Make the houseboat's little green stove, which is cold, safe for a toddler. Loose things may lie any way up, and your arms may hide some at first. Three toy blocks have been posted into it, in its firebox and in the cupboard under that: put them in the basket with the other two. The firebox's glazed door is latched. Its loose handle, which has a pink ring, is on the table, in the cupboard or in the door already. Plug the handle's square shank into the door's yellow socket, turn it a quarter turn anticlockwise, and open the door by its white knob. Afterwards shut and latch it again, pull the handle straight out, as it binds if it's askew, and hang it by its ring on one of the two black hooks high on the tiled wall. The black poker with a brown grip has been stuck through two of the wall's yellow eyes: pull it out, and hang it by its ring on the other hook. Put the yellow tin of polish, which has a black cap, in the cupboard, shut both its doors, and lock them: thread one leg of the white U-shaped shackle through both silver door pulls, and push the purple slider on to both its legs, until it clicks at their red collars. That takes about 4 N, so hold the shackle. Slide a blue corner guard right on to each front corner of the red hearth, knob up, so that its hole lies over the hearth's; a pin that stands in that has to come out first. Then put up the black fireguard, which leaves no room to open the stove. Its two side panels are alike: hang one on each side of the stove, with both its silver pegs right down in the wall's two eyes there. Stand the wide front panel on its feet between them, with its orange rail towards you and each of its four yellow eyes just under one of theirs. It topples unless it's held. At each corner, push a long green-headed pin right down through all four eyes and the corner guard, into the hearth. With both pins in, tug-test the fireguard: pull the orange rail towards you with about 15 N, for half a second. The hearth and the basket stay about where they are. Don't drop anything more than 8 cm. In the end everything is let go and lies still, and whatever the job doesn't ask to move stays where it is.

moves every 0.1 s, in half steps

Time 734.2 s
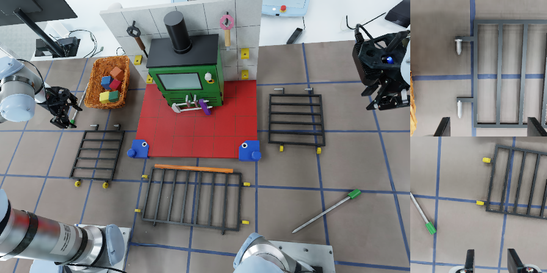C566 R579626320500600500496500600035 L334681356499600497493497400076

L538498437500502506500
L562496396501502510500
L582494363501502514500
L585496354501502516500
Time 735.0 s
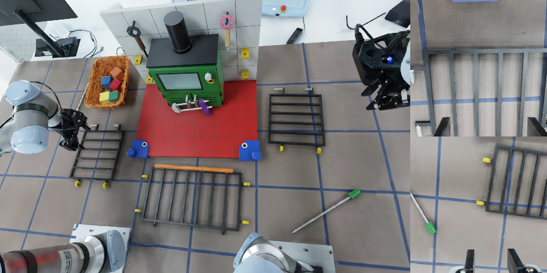C566 R579626320500600500496500600035 L349681331490600498491497400076

L511498479
L503498490
L502498496
hold
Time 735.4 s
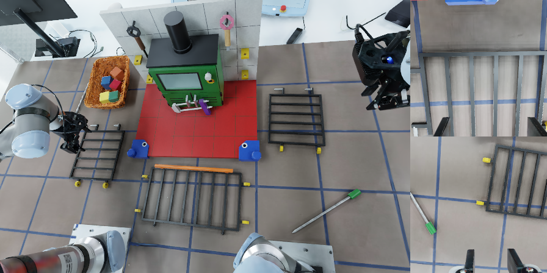C566 R579626320500600500496500600035 L350681329490599498491498400076

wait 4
L492500529498500496500
L483500555498500492500
L472502596497500484500
L464504627499500478500
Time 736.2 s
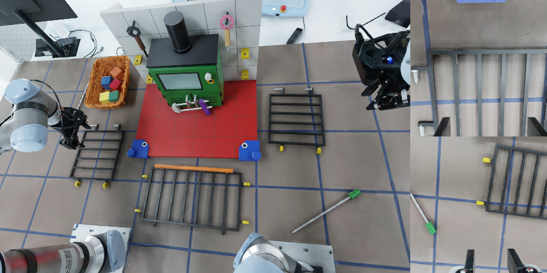C566 R579626320500600500496500600035 L348680335493600498491497400076

L460504635499500478500
L462504633499500478500
L472504598499500484500
L480504563499500490500
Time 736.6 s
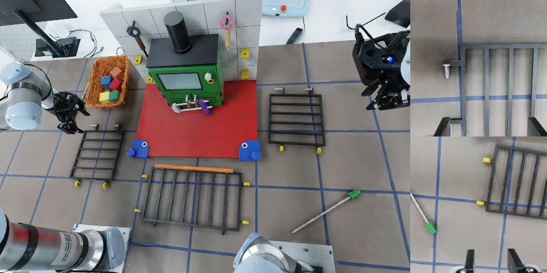C566 R579626320500600500496500600035 L344681350501600497491498400076

L488504535
L495502516
L499502508
L498502504
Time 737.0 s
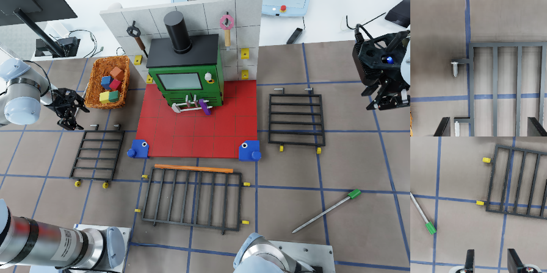C566 R579626320500600500496500600035 L343681353503600497491498400076

hold
hold
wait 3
L511524483500500502500
L520550467500500506500
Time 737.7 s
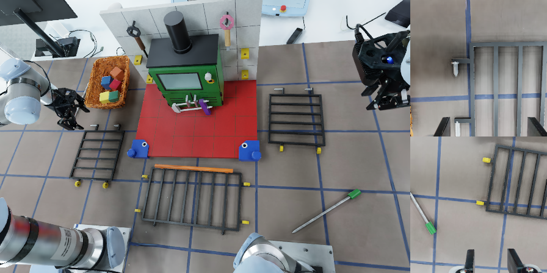C566 R579626320500600500496500600035 L343682353503600497491498400076

L530578440500500508500
L541594421501500512500
L546604405501500512500
L550608395501500514500
